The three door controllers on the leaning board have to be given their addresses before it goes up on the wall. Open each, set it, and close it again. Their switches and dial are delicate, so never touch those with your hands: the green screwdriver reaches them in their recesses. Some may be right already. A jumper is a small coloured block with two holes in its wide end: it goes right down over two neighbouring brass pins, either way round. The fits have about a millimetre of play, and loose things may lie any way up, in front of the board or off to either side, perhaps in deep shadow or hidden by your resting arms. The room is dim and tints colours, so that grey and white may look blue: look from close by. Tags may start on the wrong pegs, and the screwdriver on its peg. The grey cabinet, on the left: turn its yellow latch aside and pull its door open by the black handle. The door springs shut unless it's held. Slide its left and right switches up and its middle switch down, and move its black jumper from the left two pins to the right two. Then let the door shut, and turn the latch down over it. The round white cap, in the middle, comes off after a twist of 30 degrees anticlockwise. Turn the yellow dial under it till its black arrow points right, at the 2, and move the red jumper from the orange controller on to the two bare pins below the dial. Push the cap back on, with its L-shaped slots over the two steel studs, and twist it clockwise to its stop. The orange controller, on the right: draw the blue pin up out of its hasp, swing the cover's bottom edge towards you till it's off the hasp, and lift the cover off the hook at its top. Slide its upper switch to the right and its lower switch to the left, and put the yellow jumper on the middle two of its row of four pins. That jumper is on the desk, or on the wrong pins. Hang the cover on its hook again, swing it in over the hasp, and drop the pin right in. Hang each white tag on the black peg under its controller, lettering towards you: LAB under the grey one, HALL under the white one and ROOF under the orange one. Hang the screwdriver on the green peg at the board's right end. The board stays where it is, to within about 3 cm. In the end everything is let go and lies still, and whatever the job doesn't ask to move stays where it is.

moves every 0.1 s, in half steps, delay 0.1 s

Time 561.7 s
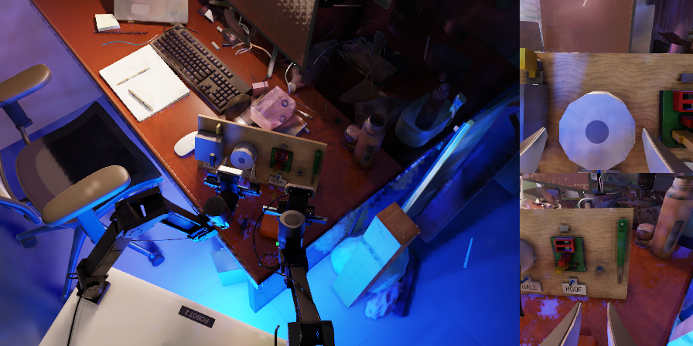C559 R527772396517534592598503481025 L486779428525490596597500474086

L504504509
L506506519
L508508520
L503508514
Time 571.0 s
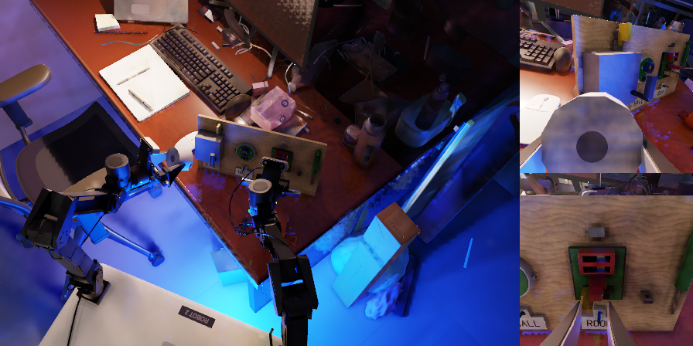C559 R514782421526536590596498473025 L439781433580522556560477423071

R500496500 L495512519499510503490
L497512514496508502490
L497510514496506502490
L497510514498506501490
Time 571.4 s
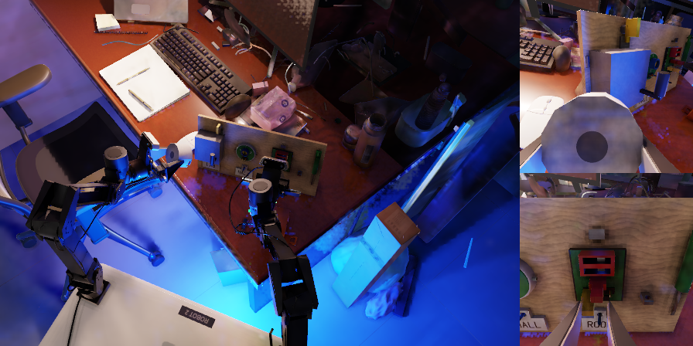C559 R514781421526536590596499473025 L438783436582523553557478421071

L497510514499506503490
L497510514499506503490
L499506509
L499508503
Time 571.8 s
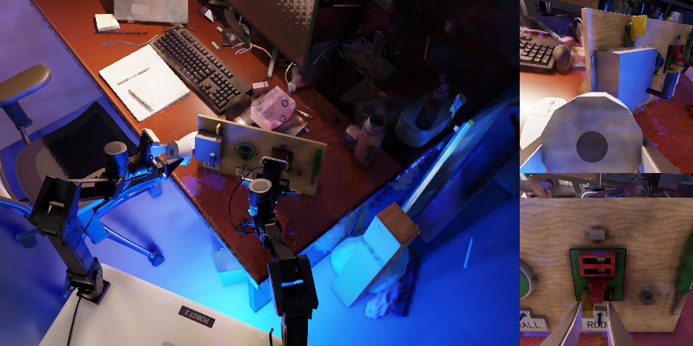C559 R514781421526536590596499473025 L437784438582524551556479420071

L500504500
L500504500
L500504500
L500504500
L500504500
L500504500
hold
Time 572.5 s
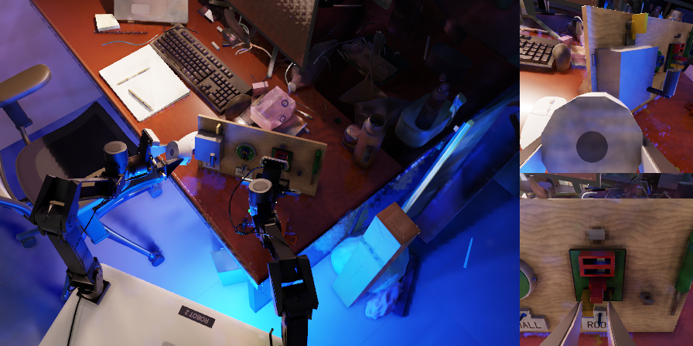C559 R514781421526536590596499473025 L437784438583524551555479419071

hold
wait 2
R504502509
R504504516
R506508519
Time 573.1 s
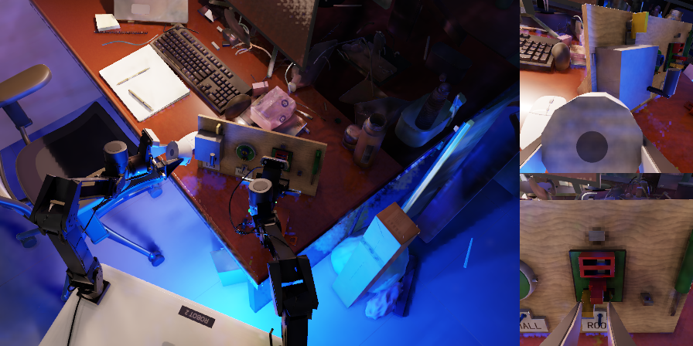C559 R514781422526535590596499472025 L437784438583524550555478419071

R505512517
R505510517
R505508517
R506508515
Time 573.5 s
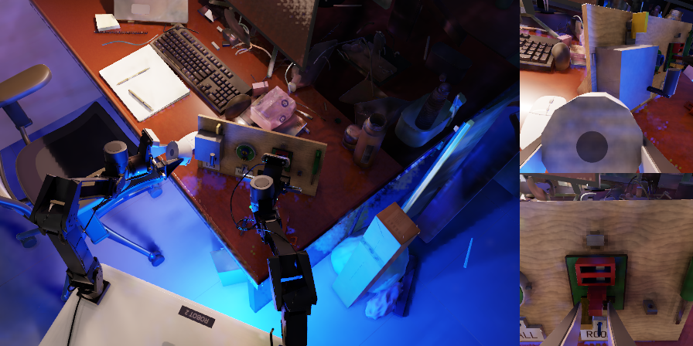C559 R515782425526535590596499472025 L437784438583524550555478419071

R504506509
R502504506
R500504504
R502504504
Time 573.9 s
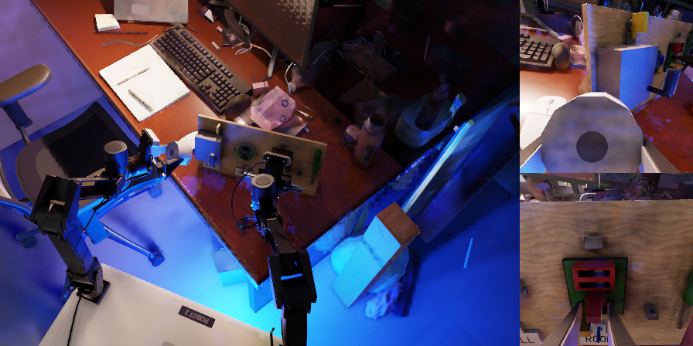C559 R515782426526535590596500472025 L437784438583524550555478419071

hold
hold
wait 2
R500502500500500500475
R500502500500500500475
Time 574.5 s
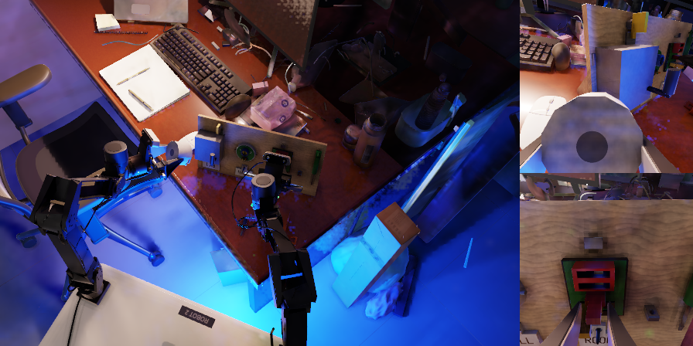C559 R516783426526536590596499472012 L437784438583524550555478419071

R498502501500500500488
R500502500500500500490
R500500500500500500490
R500502500500500500490
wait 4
R495496489
R494492479
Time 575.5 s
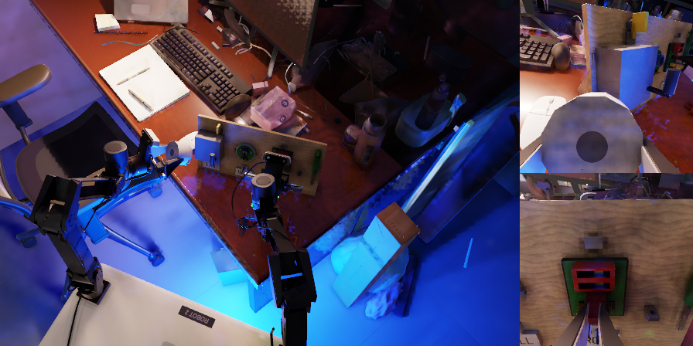C559 R515783426526535590596499473011 L437784438583524550555478419071

R491490471
R492488469
R488488466
R487486462
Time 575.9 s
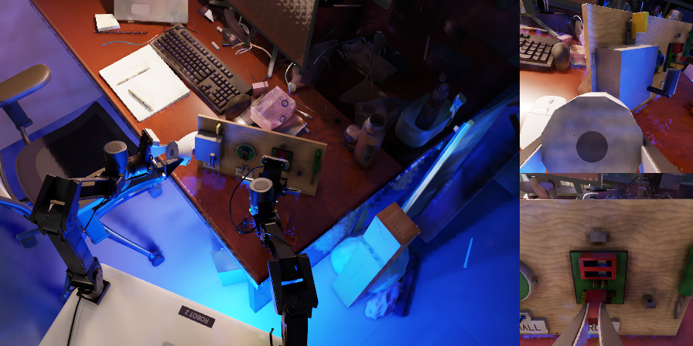C559 R513781421525535590596499473011 L437784438583524550555478419071

R465492473498502501490
R451498485496502502490
R434504497494502502490
R431510505492504501490
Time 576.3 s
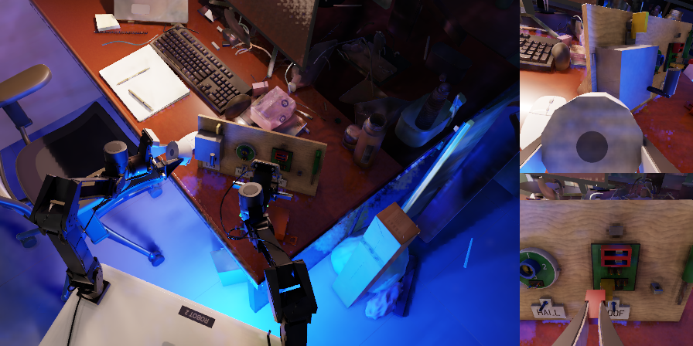C559 R504779418524536590597499474011 L437784438583524550555478419071

R429516505490504502490
R455512501492504501490
R462510502494504500490
R464508506496504500490
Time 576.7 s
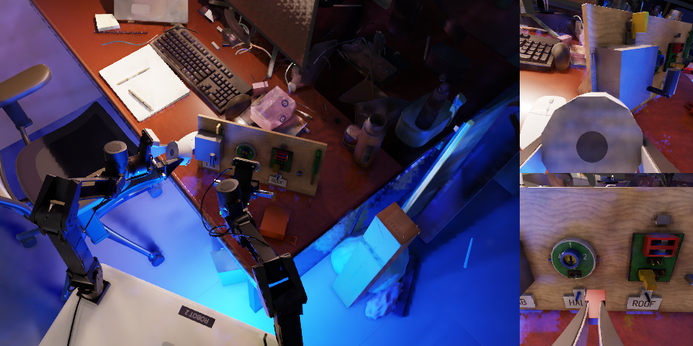C559 R493781420524540588596499474011 L437784438583524550555478419071

R457510505
R465510504496504500490
R479506502496504500490
R494506507
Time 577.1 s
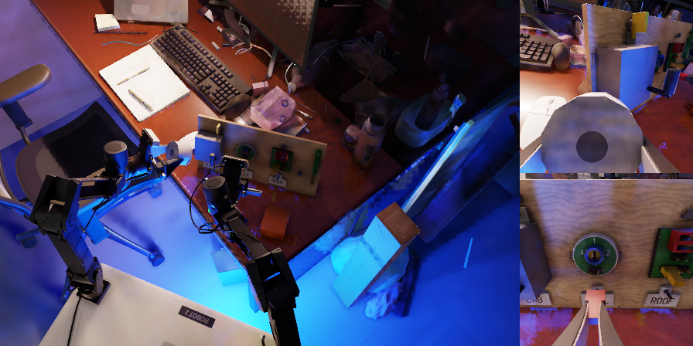C559 R485783421524542588597499474012 L437784438583524550555478419071

R505506511
R508506514
R507506512
R505506511
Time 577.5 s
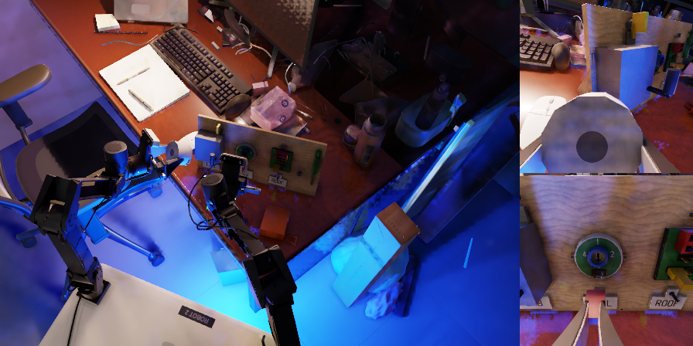C559 R486784424525542587596499473012 L437784438583524550555478419071

R505506511
R505504513
R503502507
hold
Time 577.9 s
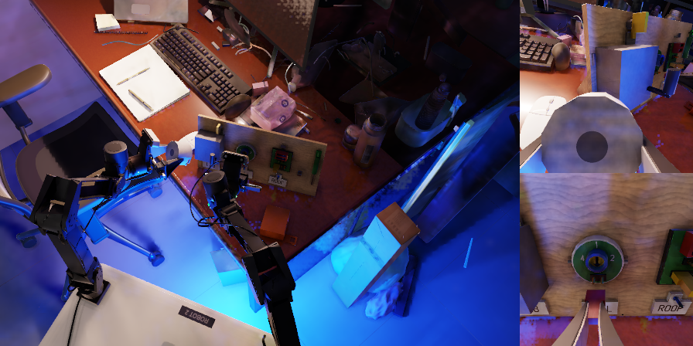C559 R486785426525542587596499473012 L437784438583524550555478419071

hold
hold
R502500504
R503502507497500499490
R505504511
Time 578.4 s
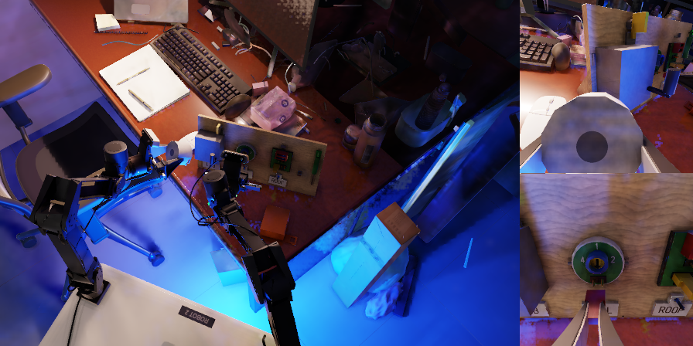C559 R486785427525542587596499473012 L437784438583524550555478419071

R505506511496500500490
R503506507
R502506506
R503504503
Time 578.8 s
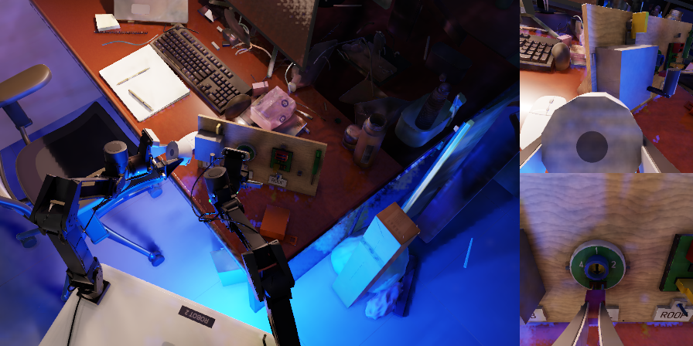C559 R487785429525543587596498473012 L437784438583524550555478419071

R504502505
R505502507
R504504509
R503504512
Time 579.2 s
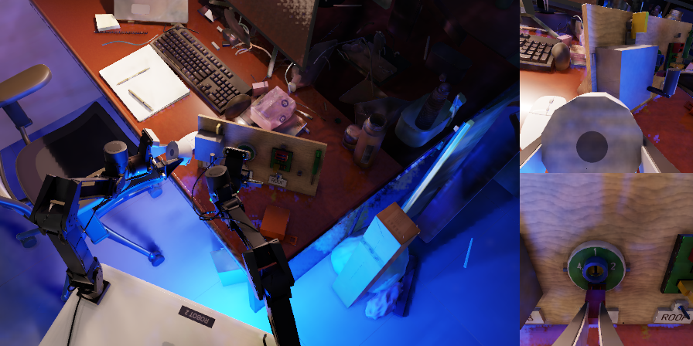C559 R487786430525544586596498473012 L437784438583524550555478419071

R503504512
R500502506
hold
hold
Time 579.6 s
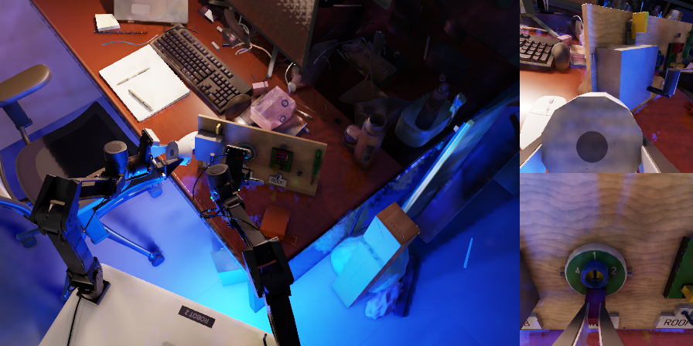C559 R488787431525544586596498473012 L437784438583524550555478419071

hold
R500500500500500500514
R500500500500500500512
R500500500500500500509
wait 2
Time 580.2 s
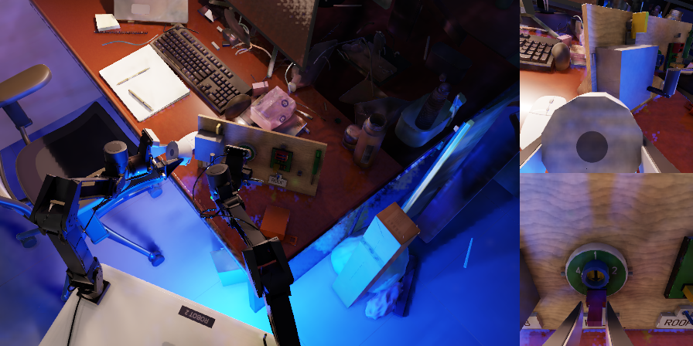C559 R488787431525544586596498473022 L437784438583524550555478419071

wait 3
R500494483
R497488467
R518482458504500500500
R540480460509502501500
R561486464511502500500
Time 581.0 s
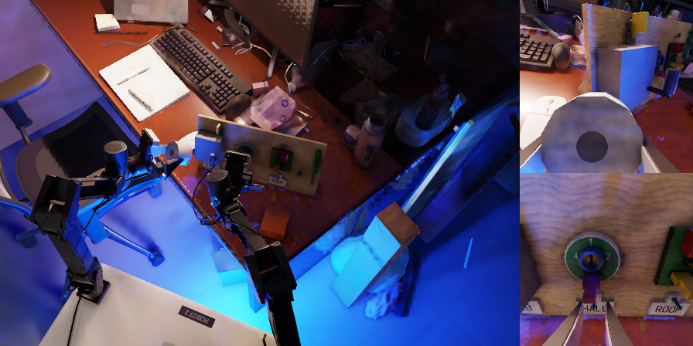C559 R490786424525543587596498474022 L437784438583524550555478419071

R567488468511502500500
R562486472511500500500
R546486481508498499500
R536490487506498500500
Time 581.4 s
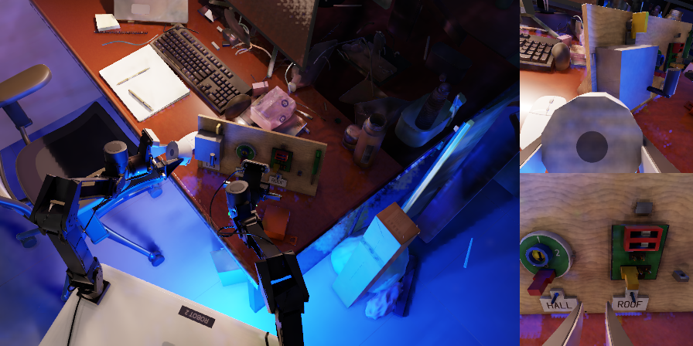C559 R503785419527539588596498472022 L437784438583524550555478419071

R532494489506498500500
R530496490
R523494493
R516494496
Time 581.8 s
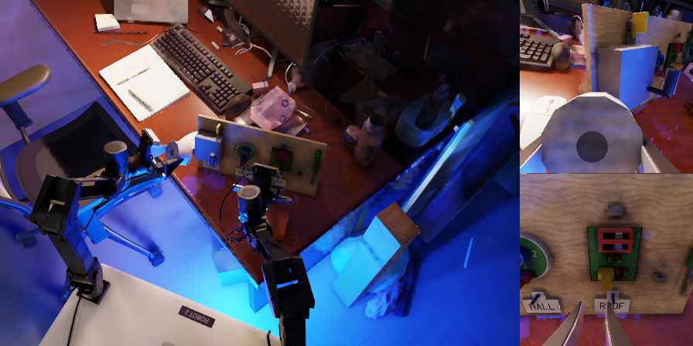C559 R509785417527537589596499472022 L437784438583524550555478419071

R510496503
R506500509
R505500513
R504504516503500501500
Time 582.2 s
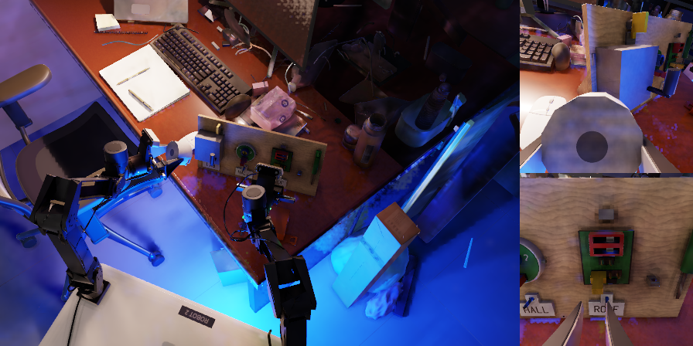C559 R510785418526537589596499472022 L437784438583524550555478419071

R503506514
R501502508
R502500504
hold
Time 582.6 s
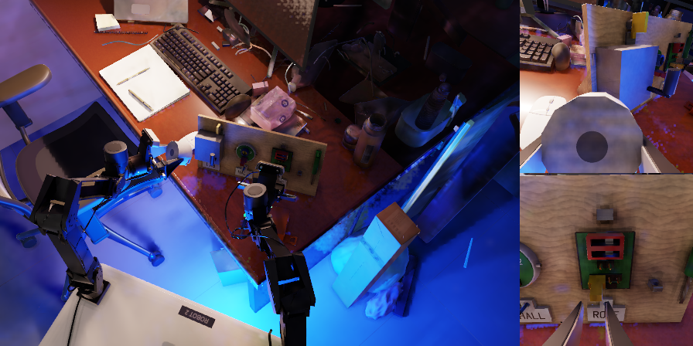C559 R511785420527536589596499472022 L437784438583524550555478419071

hold
hold
hold
R502502510
R504506516
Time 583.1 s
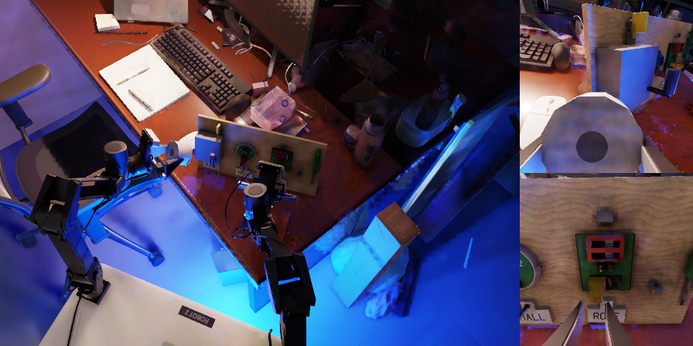C559 R511785421526536590596500472022 L437784438583524550555478419071

R505506517
R502502510
R502500510
R503500512
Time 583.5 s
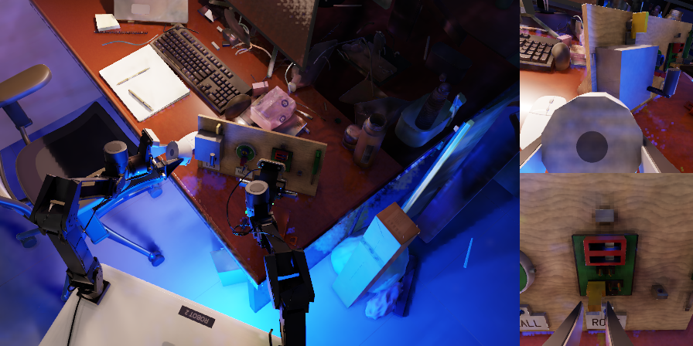C559 R512786423526536590596500472022 L437784438583524550555478419071

R503504514
R503504514
R504502509
R502498504
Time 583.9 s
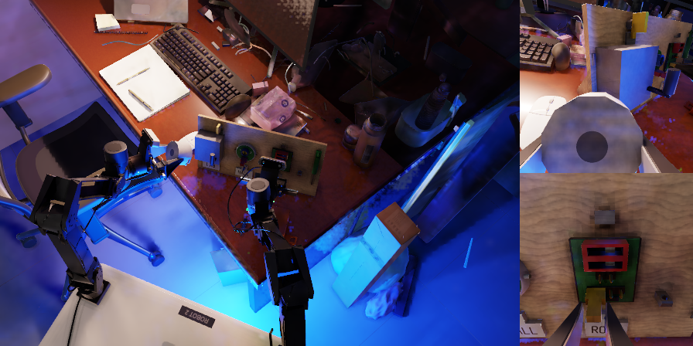C559 R513787425526536590596499472022 L437784438583524550555478419071

hold
hold
R498498501502500499478
R498498501502500499478
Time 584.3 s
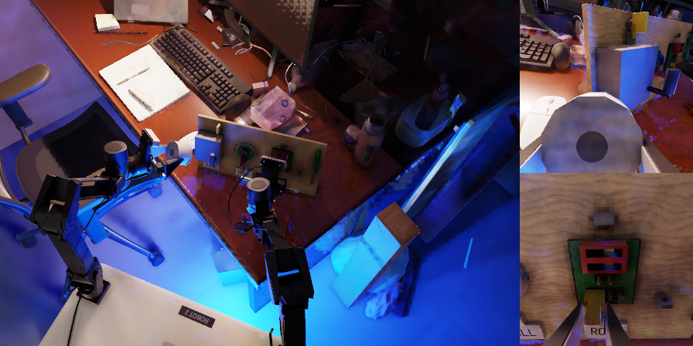C559 R513787425526536590596499472011 L437784438583524550555478419071

R500500500500500500490
R500500500500500500490
R500500500500500500490
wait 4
R495496489
R494494479
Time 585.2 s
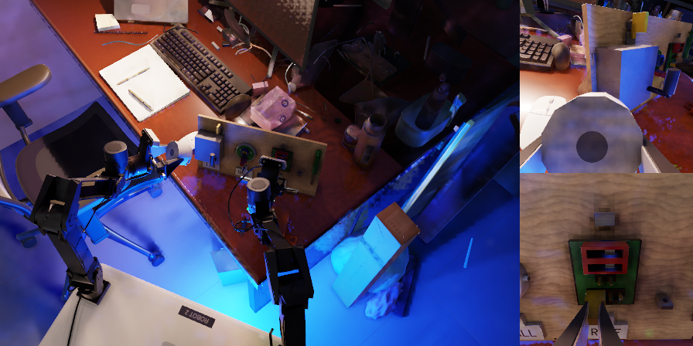C559 R513787425526536590596499472011 L437784438583524550555478419071

R492490471
R492490469
R491486463
R492484460
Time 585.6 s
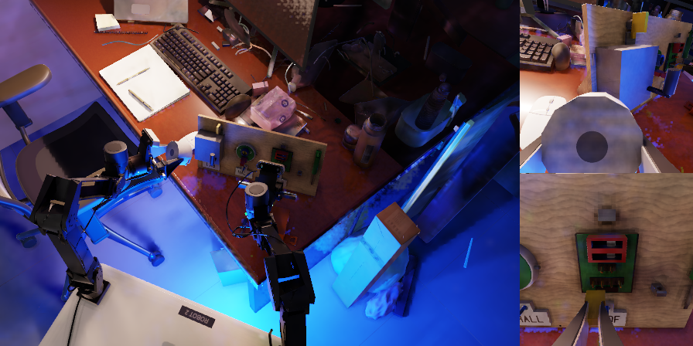C559 R510785419525536590596499473011 L437784438583524550555478419071

R494486470
R508494484490502502490
R519500488483502505490
R516500491486500503490
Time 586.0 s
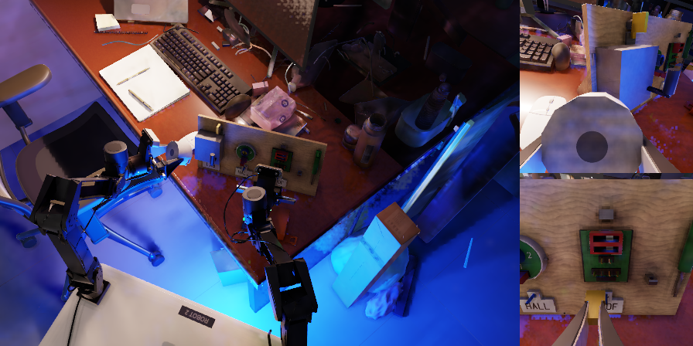C559 R511784416525540588596498473011 L437784438583524550555478419071

R509504501493500503490
R504506509
R503504514
R505508513
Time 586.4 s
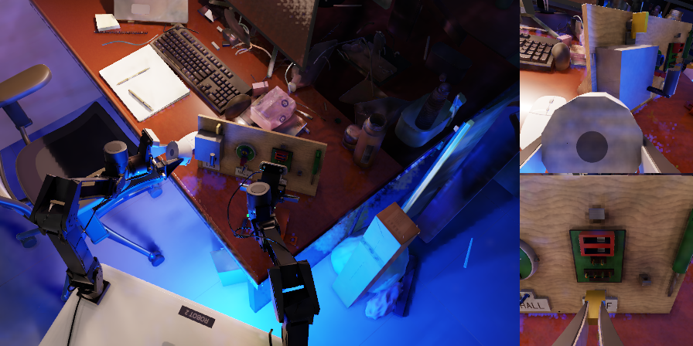C559 R513784417525542587596499473012 L437784438583524550555478419071

R503508514
R503508514
R503504507
hold
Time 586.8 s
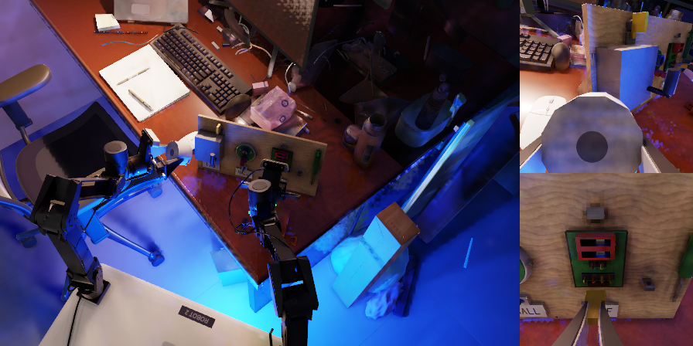C559 R514785419525543587596499473012 L437784438583524550555478419071

hold
hold
R500500504502502499490
R501500508504502498490
R502498506
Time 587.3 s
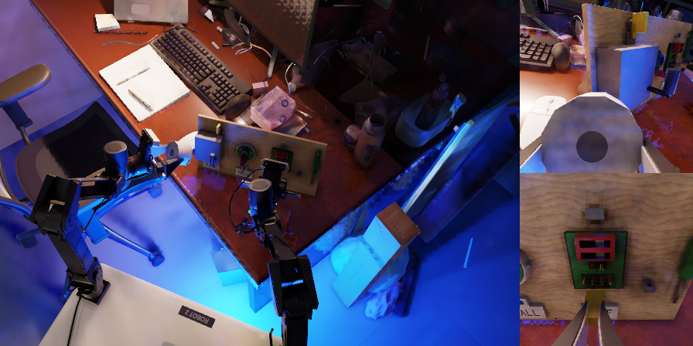C559 R513786420525543587596499473012 L437784438583524550555478419071

R501496502
R503496501
hold
hold
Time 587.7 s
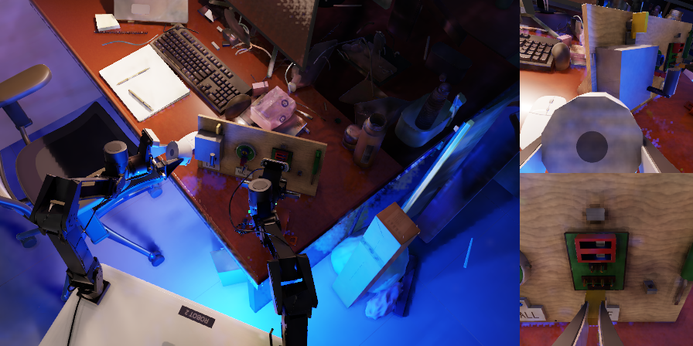C559 R514786420525542587596499473012 L437784438583524550555478419071

R502498504
R502500506
R502500506
hold
hold
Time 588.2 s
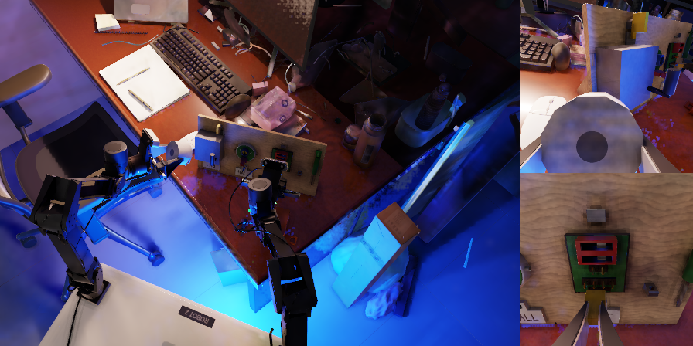C559 R514786421525541587596499472012 L437784438583524550555478419071

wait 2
R501500502
R502500504
R502502504
R502502506
